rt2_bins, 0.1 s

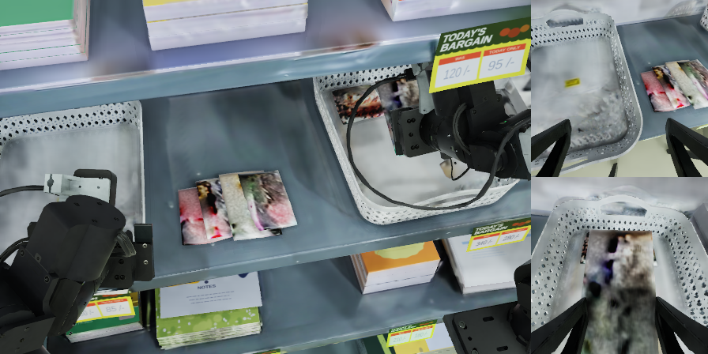R 318 -247 103, 80 -3 -60, 4 -99 10, 64. L 186 213 123, 79 -16 -59, -20 -98 0, 92. Camera -205 86 695, 60 -12 -79, -19 -98 0

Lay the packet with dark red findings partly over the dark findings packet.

0 125 139 136 130 120 123 94 128 128 128 128 128 128 15
